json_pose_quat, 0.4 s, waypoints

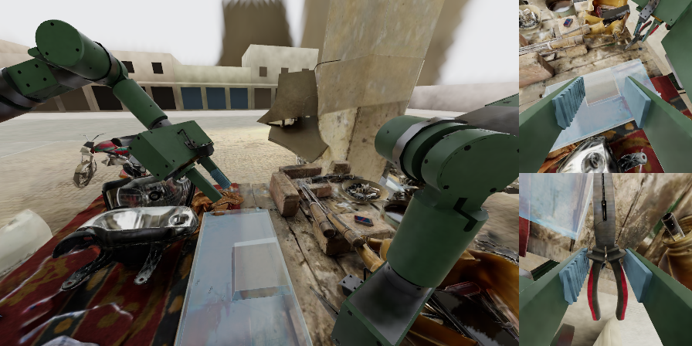R 251 -161 101, 1 0 -100, 53 -85 1, 40. L 442 81 251, -12 -63 -76, -99 17 1, 48. Base. Camera 132 -3 430, 91 0 -42, 0 -100 0
{"right": {"position": [0.251, -0.161, 0.101], "rotation": [0.003, 0.962, 0.273, 0.003], "gripper": 0.040}, "left": {"position": [0.442, 0.081, 0.251], "rotation": [0.265, 0.606, -0.718, 0.218], "gripper": 0.048}, "base": [0.000, 0.000, 0.000]}

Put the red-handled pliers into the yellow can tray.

{"right": {"position": [0.254, -0.165, 0.155], "rotation": [-0.001, 0.958, 0.288, 0.004], "gripper": 0.000}, "left": {"position": [0.443, 0.081, 0.251], "rotation": [0.265, 0.607, -0.717, 0.218], "gripper": 0.047}}
